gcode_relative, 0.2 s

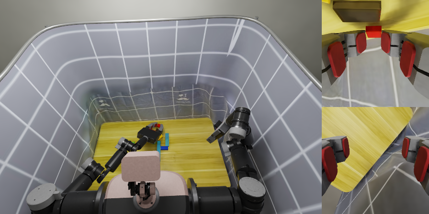R 421 -411 269, 30 -1 -95, 63 -75 21, 105. L 662 -40 32, 77 -37 -52, 45 89 3, 28. Camera -125 -63 1226, 64 0 -77, -3 -100 -2

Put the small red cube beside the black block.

T1 G91 G1 X0.0 Y0.0 Z0.0 A0.0 B0.0 C0.0 S106.0
T2 G91 G1 X0.0 Y0.0 Z-2.6 A0.0 B0.0 C0.0 S28.1
